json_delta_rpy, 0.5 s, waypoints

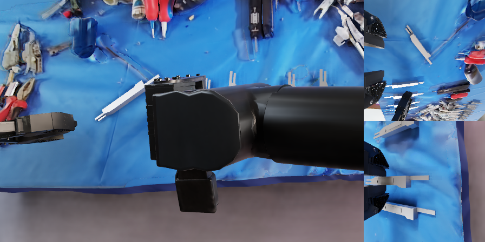R 482 44 31, 50 3 -86, -5 100 0, 14. L 405 296 100, 38 -62 -69, -4 -75 66, 38. Camera 157 -195 708, 36 40 -84, 16 -92 -36

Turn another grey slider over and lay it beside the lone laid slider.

{"right": {"position": {"x": 0.1, "y": 0.1, "z": 0.0}, "rotation": {"roll": -0.1, "pitch": 0.0, "yaw": 0.0}, "grip": 0.00}, "left": {"position": {"x": 29.0, "y": 46.0, "z": -34.7}, "rotation": {"roll": 30.3, "pitch": 10.4, "yaw": -28.9}, "grip": 0.47}}
